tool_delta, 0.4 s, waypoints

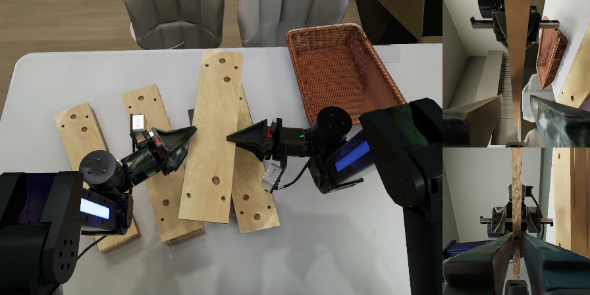R 22 588 271, -100 1 6, 1 100 -1, 8. L -59 589 277, 83 1 56, 0 100 -2, 35. Camera 800, 0 92 39, 100 0 0

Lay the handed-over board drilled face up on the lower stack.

R500500500500500500492 L500503510500499500499
